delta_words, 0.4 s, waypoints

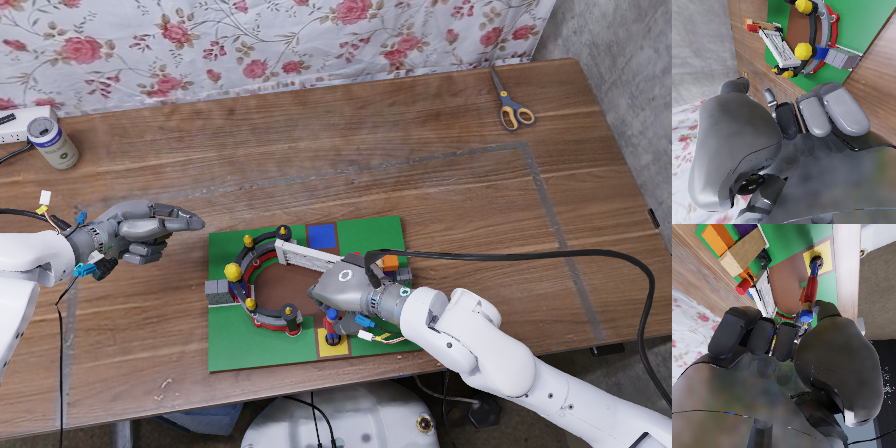R -7 857 264, 0 100 3, 53 2 -85, 17, tips -65 -151 223, -62 -178 226, -24 -140 128, -9 -151 127, 10 -155 115. L -225 776 391, 96 26 -10, -18 86 48, 27, tips -67 155 207, -65 190 208, -31 151 116, -11 156 108, 6 158 101. Camera 1037, 0 89 45, 100 0 0

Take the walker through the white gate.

R down 2 near 2 tipaway 0 close 17t500500500i500500500 L right 0 tipleft 1 open 2t501501500i501499500r500500500l500500500
